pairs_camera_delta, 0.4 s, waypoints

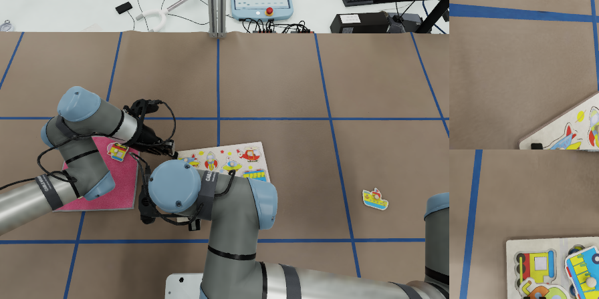R -79 157 615, -1 34 94, -10 -93 34, 12. L -161 17 709, 51 37 77, 85 -6 -53, 0. Camera 692, 1 -35 -94

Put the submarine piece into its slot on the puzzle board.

R: position x=+73 y=-13 z=+3 rotation rx=-0.8 ry=+16.0 rz=+43.5 grip=-12 | L: position x=+0 y=+0 z=+0 rotation rx=+0.0 ry=-0.3 rz=-0.1 grip=-1
